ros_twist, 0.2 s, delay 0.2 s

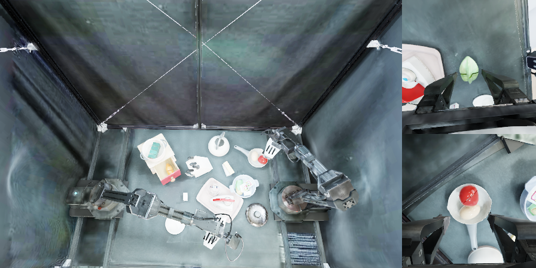R 224 -351 149, -2 -1 -100, -83 55 1, 55. L -150 -74 43, -1 -2 -100, -88 48 0, 60. Camera -228 -13 1246, 45 0 -89, 1 -100 0

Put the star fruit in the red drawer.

right_twist: {linear: {x: 0.000, y: 0.000, z: 0.000}, angular: {x: 0.00, y: 0.00, z: 0.00}}
right_gripper: {position: 0.055}
left_twist: {linear: {x: 0.001, y: 0.001, z: 0.003}, angular: {x: 0.00, y: 0.00, z: 0.00}}
left_gripper: {position: 0.061}
